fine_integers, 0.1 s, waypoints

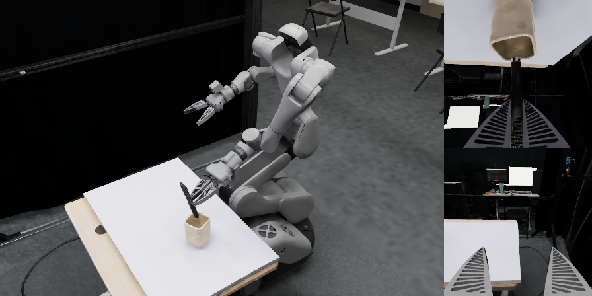R 214 -261 244, 94 0 -35, 0 -100 1, 119. L 504 280 242, 90 14 -40, -15 99 1, 18. Base. Camera 1057 1361 1309, -44 -70 -56, -85 53 0
21367,-26065,24397,25798,109,17839,11885,50433,28021,24188,-1489,19828,1077,1787,0,0,0

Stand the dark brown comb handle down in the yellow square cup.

21373,-26068,24391,25800,108,17835,11885,50714,27229,21467,-1356,19925,957,404,-67,1,-5
